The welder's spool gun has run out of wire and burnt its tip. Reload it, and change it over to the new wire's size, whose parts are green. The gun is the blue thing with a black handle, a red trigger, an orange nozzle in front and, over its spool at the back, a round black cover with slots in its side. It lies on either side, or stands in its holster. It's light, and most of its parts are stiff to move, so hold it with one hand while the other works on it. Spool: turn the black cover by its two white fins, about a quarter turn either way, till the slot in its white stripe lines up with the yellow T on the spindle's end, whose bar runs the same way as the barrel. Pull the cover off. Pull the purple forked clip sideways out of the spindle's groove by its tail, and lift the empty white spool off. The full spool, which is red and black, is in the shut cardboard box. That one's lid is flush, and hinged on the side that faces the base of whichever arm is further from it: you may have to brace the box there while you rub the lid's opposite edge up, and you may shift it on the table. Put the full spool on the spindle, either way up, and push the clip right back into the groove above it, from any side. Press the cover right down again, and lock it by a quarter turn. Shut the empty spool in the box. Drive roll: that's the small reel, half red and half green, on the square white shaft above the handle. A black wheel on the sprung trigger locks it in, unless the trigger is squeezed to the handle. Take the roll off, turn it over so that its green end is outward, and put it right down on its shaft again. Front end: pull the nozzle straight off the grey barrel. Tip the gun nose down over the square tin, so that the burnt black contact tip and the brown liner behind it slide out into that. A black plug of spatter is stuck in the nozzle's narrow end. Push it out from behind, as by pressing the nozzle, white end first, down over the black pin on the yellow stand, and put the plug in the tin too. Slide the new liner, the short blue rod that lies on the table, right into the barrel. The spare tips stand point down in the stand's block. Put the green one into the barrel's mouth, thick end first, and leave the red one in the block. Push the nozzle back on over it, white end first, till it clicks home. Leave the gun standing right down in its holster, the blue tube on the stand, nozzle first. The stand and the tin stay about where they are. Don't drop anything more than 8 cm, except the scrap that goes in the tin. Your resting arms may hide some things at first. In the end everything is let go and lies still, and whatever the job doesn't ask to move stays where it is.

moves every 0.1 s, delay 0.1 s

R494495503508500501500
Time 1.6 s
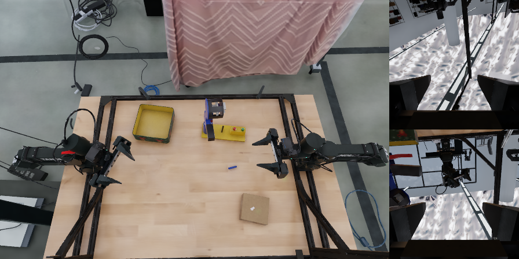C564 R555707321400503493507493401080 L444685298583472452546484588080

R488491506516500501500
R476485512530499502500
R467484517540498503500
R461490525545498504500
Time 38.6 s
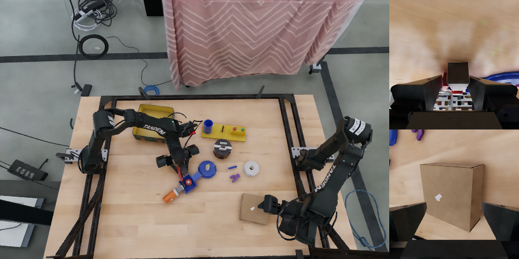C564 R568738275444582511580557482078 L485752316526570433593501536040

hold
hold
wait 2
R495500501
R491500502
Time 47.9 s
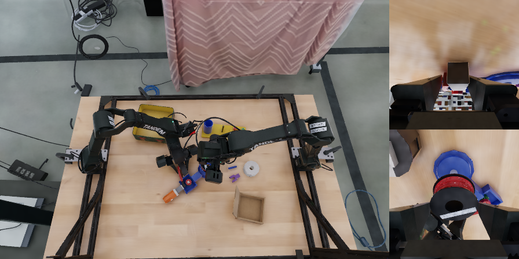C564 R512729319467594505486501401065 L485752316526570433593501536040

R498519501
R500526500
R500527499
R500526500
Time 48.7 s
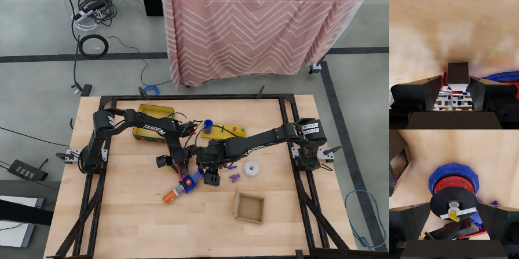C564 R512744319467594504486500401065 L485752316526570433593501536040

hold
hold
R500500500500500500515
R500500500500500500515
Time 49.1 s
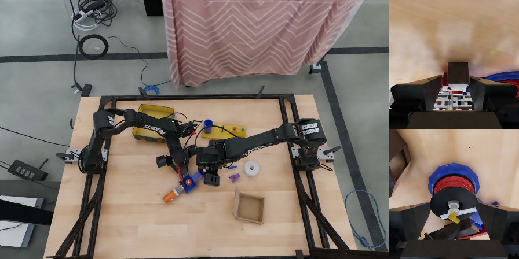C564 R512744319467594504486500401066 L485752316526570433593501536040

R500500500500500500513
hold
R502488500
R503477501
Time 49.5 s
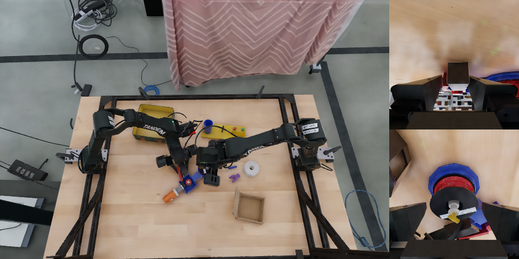C564 R512744319467594504486500401079 L485752316526570433593501536040

R521466499500496501500
R540460498500492501500
R558474498500488499500
R566487497501486499500
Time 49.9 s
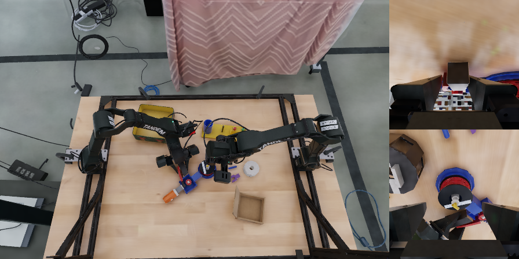C564 R523731319466594502493500400079 L485752316526570433593501536040

R568505497501486500500
R567517497500487500500
R556528497500489500500
R546535498500491500500
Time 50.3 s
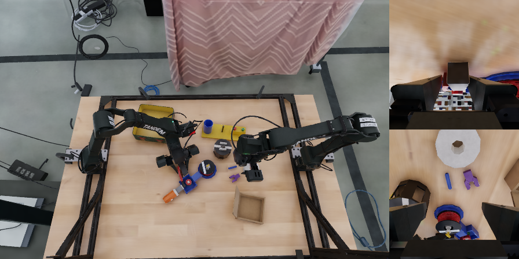C564 R549733319467594496512500401079 L485752316526570433593501536040

R530528498500493500500
R520521499500496500500
R508508500
R503503500
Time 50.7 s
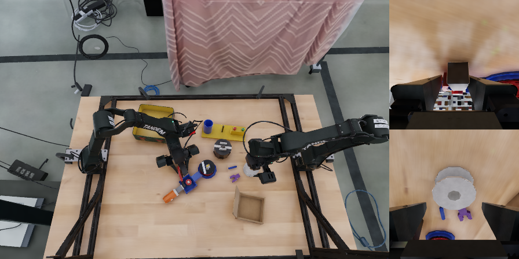C564 R560743319467594493520500402079 L485752316526570433593501536040

hold
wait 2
R500505500
R500512499500499500500
R500515500
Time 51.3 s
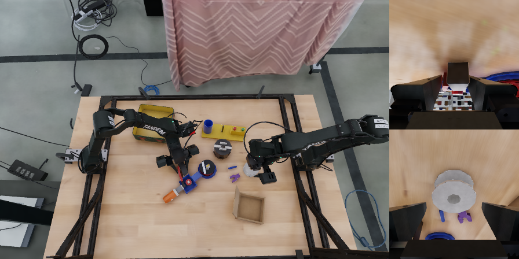C564 R561744319467594493520500402079 L485752316526570433593501536040

R500514500
R499508500500499500460
R500503500500499500460
R501500499500500499460
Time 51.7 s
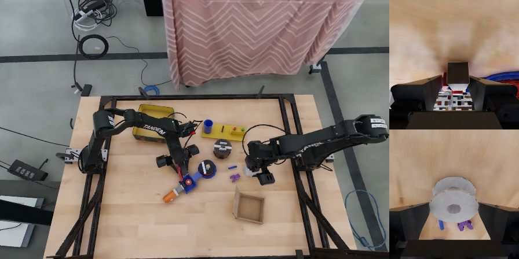C564 R560749319467594493521500402065 L485752316526570433593501536040

R500500499500500500460
R500490500500500500460
R500481500500500500460
R498471486500497500490
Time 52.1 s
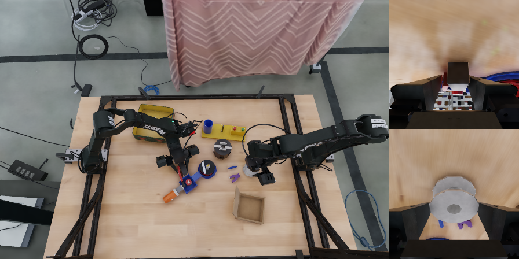C564 R561746319467594493521500402064 L485752316526570433593501536040

R497466473500494500490
R493468456500490501490
R492476448500488500490
R490486441499486500490
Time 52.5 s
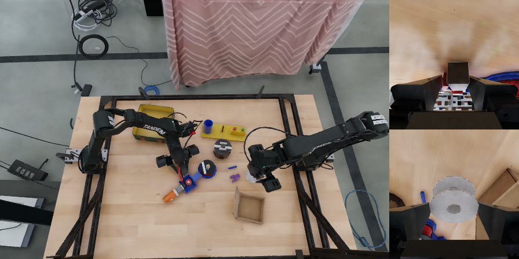C564 R559734306468594489531500405064 L485752316526570433593501536040

R490492440499486500490
R492502446500487500490
R493508453500489501490
R495509468500493501490
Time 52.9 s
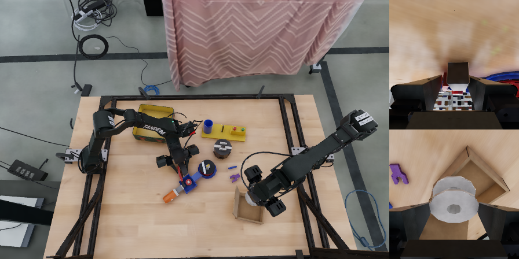C564 R556733284471594483549499413064 L485752316526570433593501536040

R497507478499495500490
R498504490
R499501497
hold
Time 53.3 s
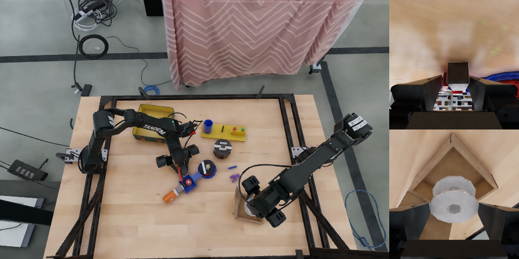C564 R555735276471594481554499416064 L485752316526570433593501536040

hold
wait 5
R500510500
R501519499
R501524500
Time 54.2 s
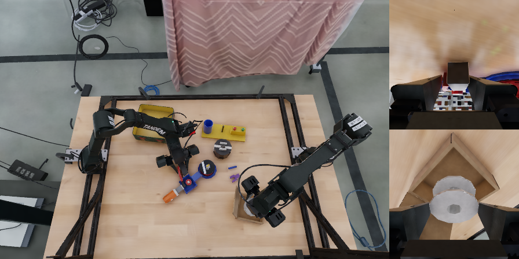C564 R555737277471594481554499416064 L485752316526570433593501536040

R500523500
R499519499
R500516500
R500509500
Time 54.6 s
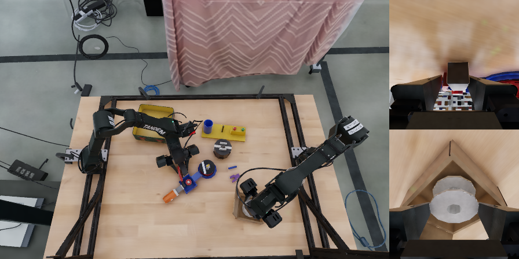C564 R555746276471594481554499416064 L485752316526570433593501536040

R500503500
R500500500500500500514
R500499500500500500513
R500500500500500500511
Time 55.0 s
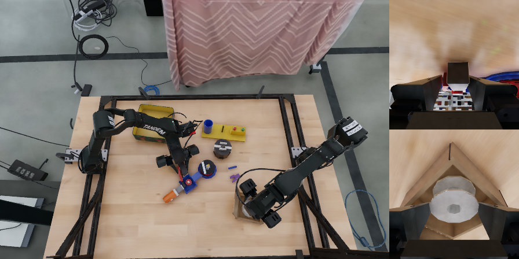C564 R555747276471594481554499416069 L485752316526570433593501536040

hold
hold
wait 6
R500488501
R501477501
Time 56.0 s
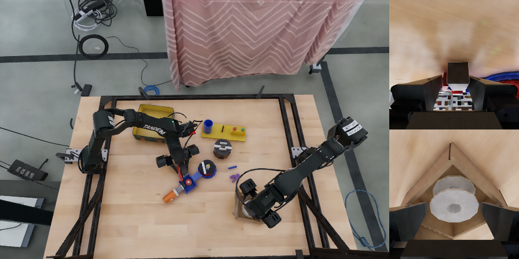C564 R555747276471594481554499416075 L485752316526570433593501536040

R505459506500500501483
R509447513499501501483
R509438519498501501471
R507436522497501501480
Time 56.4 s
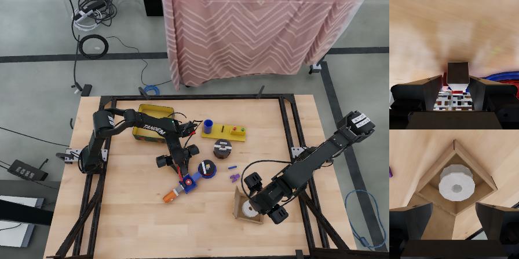C564 R557730280471594481553499415056 L485752316526570433593501536040

R488439520496501502471
R472446518496502501480
R452474508496502502473
R441502498496502501482
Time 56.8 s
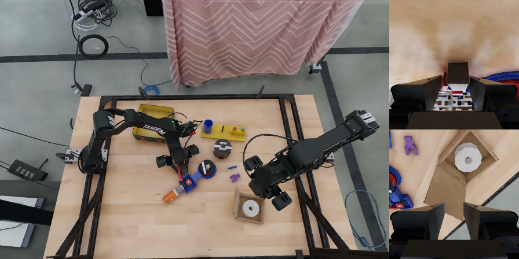C564 R550708287469592476551495414020 L485752316526570433593501536040

R443524492497501501484
R451529490497501501494
R472528493
R488523497
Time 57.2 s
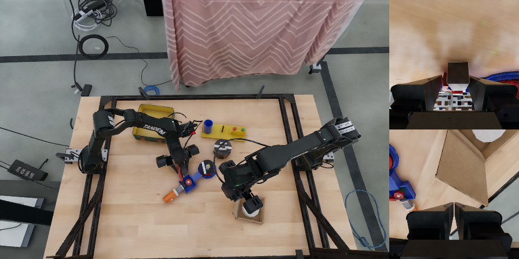C564 R530717284468591473549492413000 L485752316526570433593501536040

R497512499
R499505499
hold
hold
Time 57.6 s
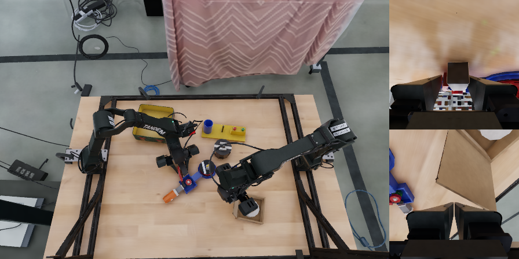C564 R528721283468591473549491413000 L485752316526570433593501536040

R510499498
R520498495
R530498492
R534499491
R540503490
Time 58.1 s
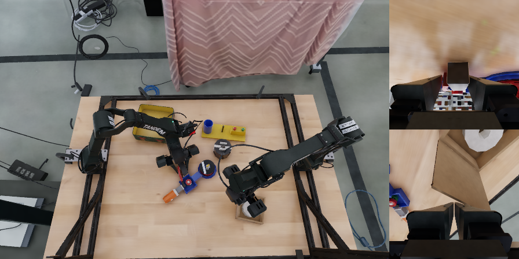C564 R537721281468591473549491413000 L485752316526570433593501536040

R543506489
R543517489
R539524489
R532533491
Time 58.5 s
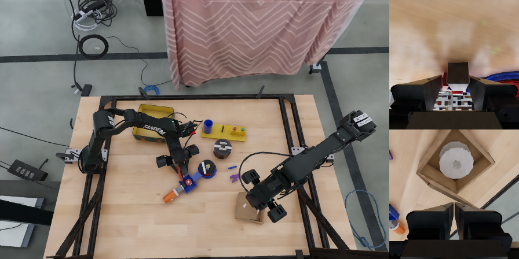C564 R554725277468591473550492414000 L485752316526570433593501536040

R526538493
R515533496
R508525497
R503517499
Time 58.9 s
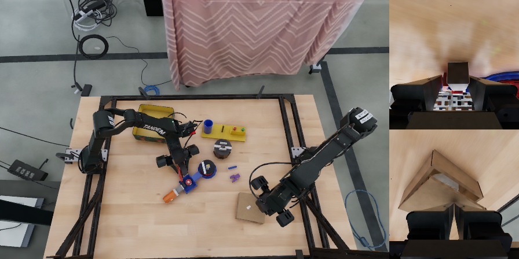C564 R563738275467591473549492413000 L485752316526570433593501536040

R502514500
R500507500
hold
R501496500
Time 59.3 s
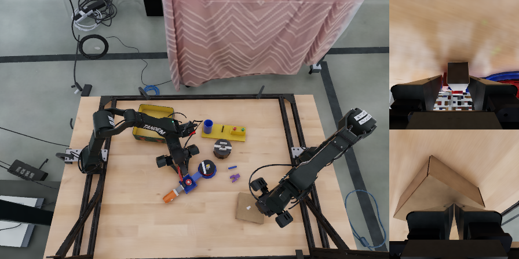C564 R563742275467590472550492414000 L485752316526570433593501536040

R501491500
R501488500
R500487500
R500493500
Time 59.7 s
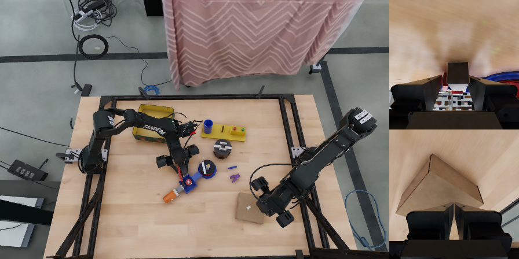C564 R564739275468591473550492413000 L485752316526570433593501536040

R499497500
hold
hold
R496496509500500500514
R492493518501500500506
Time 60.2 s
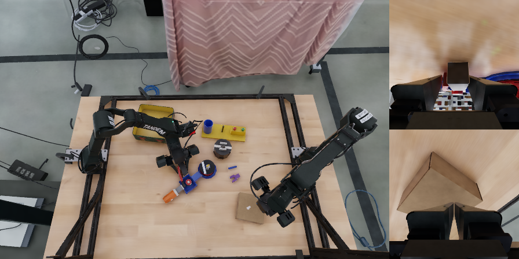C564 R563737276467591473549492413001 L485752316526570433593501536040

R484495537503500500511
R478499550504500500507
R476508556504501501518
R476516556504501501513
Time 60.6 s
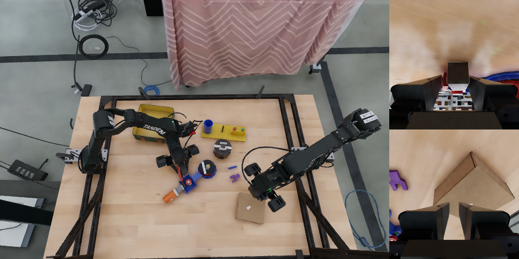C564 R556736291467591477549495413015 L485752316526570433593501536040

R480524548504500500516
R483526541503500500510
R489522527502500500505
R492515518
